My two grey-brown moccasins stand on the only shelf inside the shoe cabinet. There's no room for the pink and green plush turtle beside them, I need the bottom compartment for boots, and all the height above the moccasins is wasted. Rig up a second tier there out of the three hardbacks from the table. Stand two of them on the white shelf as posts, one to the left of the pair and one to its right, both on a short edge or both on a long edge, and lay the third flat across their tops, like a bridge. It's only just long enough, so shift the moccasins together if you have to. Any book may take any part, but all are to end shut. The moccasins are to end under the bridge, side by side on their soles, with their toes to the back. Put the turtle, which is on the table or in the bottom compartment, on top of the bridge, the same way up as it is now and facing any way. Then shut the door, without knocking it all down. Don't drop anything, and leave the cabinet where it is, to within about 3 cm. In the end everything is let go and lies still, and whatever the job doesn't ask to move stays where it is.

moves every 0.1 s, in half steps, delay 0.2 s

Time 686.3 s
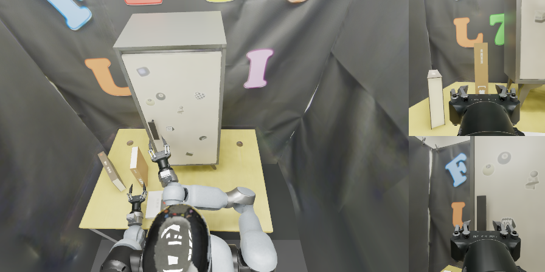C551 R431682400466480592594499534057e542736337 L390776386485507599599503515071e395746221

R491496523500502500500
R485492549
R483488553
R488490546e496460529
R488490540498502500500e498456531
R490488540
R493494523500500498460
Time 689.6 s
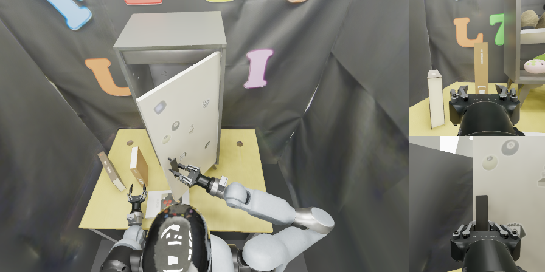C551 R457680354410482539540500592029e612713303 L390776386485507599599503515071e395746221

R566496470502490500490
R569496474502490500490
R567496476500490500490e526432413
R568498480500490502490e517432423
R570498484500490502490
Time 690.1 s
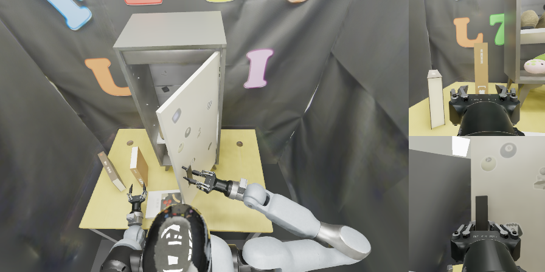C551 R474680344406482528529500596030e623696280 L390776386485507599599503515071e395746221

R571498486500490500490
R571500490502490500490
R574500493502490500490
R572500496500490500490
R569500500500490500490
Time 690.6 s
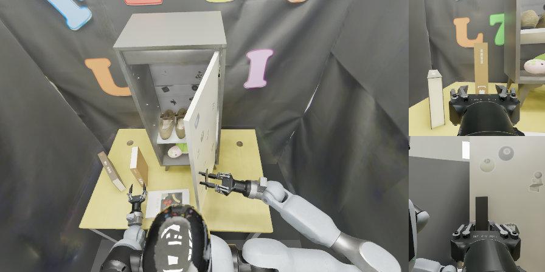C551 R492679339403481517517500598030e626680265 L390776386485507599599503515071e395746221

R561500503500490500490
R545502506
R537502507500496500490e499486496
R535502507498496500490
R531502508500496500490
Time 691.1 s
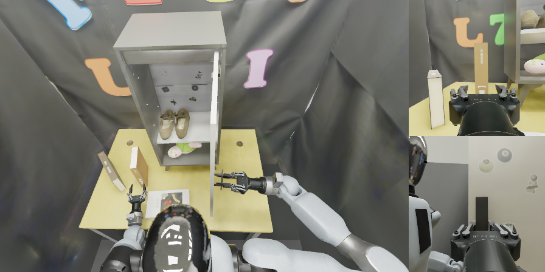C551 R507679338402481508508499600030e625675260 L390776386485507599599503515071e395746221

R519502505
R515502506
R515502506498500498490
R517502506
R515502506500500500490
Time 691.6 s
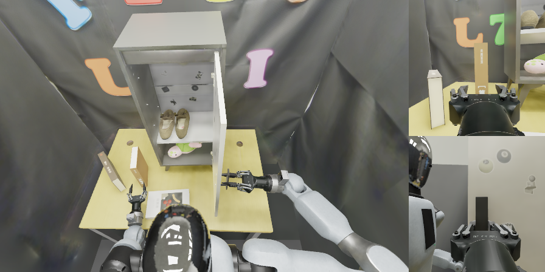C551 R512679338402481505505499600030e625674260 L390776386485507599599503515071e395746221

R513500506
R513500506500498500490
R513502506
R511502506
R507502505
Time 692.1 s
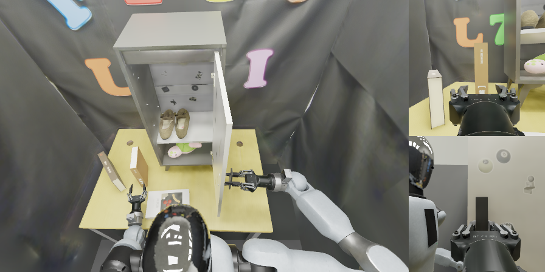C551 R515679338402481503503499600030e625674261 L390776386485507599599503515071e395746221

R503500504
R503500504
R503502504
R503502504
R501500504
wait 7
L496498525
L491498550
L489496564
L489502562
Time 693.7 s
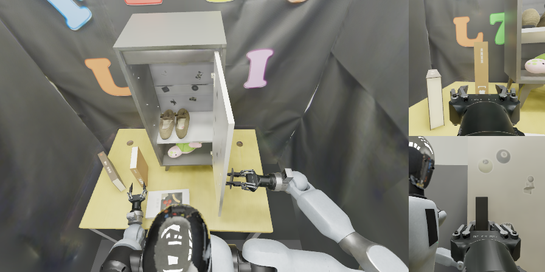C551 R516679339402481503503499600030e625674261 L390777387485507599599503515071e395747222

L490502558
L492502556
L492502556
L490502554
L494502531500500498460e508514529
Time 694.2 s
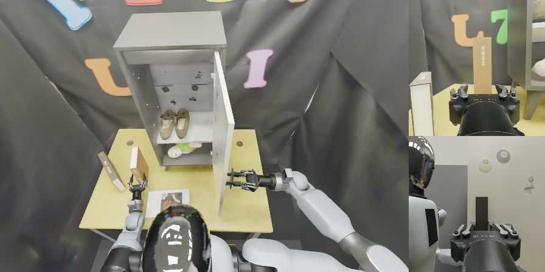C551 R516679339402481503503499600030e625674261 L387776404485507599599503515071e393754236

L499502510500500498460e509508509
L500502500500500500460
L498500500500500500460
L498500500500500500461
L498500500500500500461
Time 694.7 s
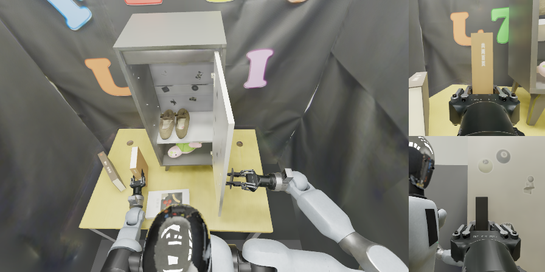C551 R516679339402481503503499600030e625674261 L386776410486507599599502514040e394756242

L498500500500500500461
L499468492
L498436484
L507412463504506501490
L517394449508512501490
L523398438508514501490
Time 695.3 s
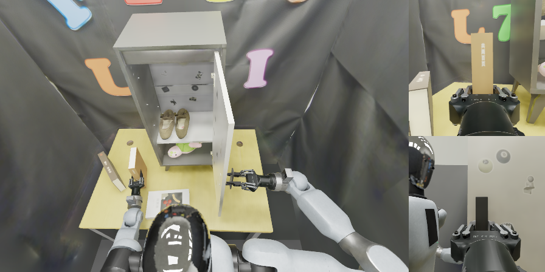C551 R516679339402481503503499600030e625674261 L385773406486510598599502514040e392754238

L527404433508514501490e494452428
L541398433508518501490e496448428
L551390434508522501490
L574386451508526501490
L588388467506526501490
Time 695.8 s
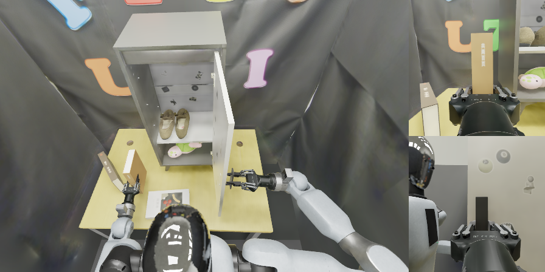C551 R516679339402481503503499600030e625674261 L391756389498510599600501502040e388742221

L601392483508526501490
L600396494508526499490
L589412499508522499490
L575422503508518501490e487512522
L570430508508516499490e488520532
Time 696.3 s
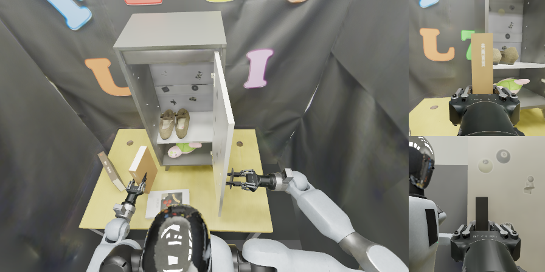C551 R516679339402481503503499600030e625674261 L411736383519509598598501481040e382733216

L570428510508516497490
L570428512508516497490
L568430512508516499490
L569432514506516499490
L569432514506516499490
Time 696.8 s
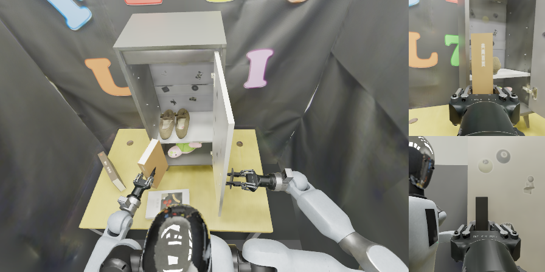C551 R516679339402481503503499600030e625674261 L427725385531508595595500468040e377736225

L566430513508514499490
L566432513508514499490
L575424515506516499490
L583416518506516499490
L577416513508514499490
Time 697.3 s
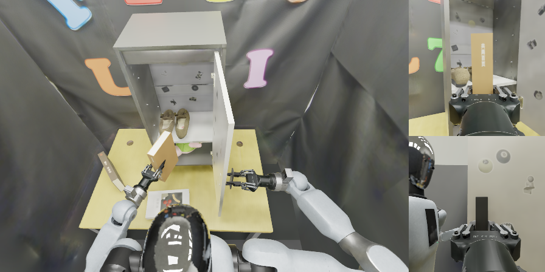C551 R516679339402481503503499600030e625674261 L440715390541508591591500459040e371740240

L568426506508512499490e469486595
L560432508506510499490e464472590
L558434508506510499490
L535454503506506499490
L512474498e492490517
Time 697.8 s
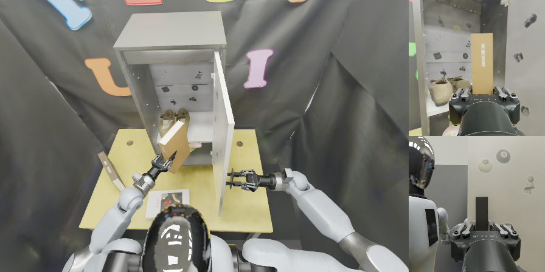C551 R516679339402481503503499600030e625674261 L459700394551508586586500449040e364739267

L502486498e490490503
L503482495
L503480495
L503480495
L503484495
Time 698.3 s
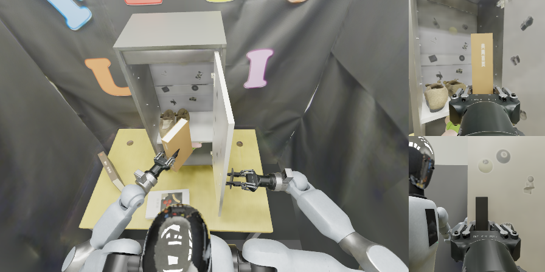C551 R516679339402481503503499600030e625674261 L461698395552508585585500448040e363738273

L502490498
L502494498
L500496498
hold
hold
